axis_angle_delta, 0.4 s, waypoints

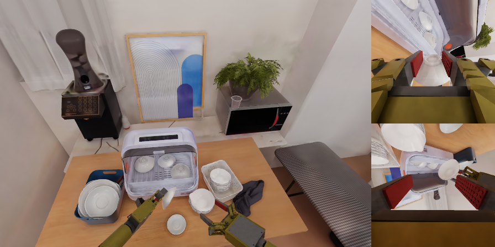R 361 -92 196, 66 69 -29, -68 72 15, 79. L 423 101 179, 78 -37 -50, 27 -52 81, 39. Base. Camera 58 0 896, 76 0 -65, 0 -100 0

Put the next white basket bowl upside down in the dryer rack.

right position: 2.9 -5.9 1.5; rotation: -0.94 -0.15 0.30 12.0; gripper: 8.3
left position: 1.9 0.7 -0.2; rotation: 0.95 -0.30 -0.09 18.5; gripper: 3.2
base: 0.0 0.0 -0.1
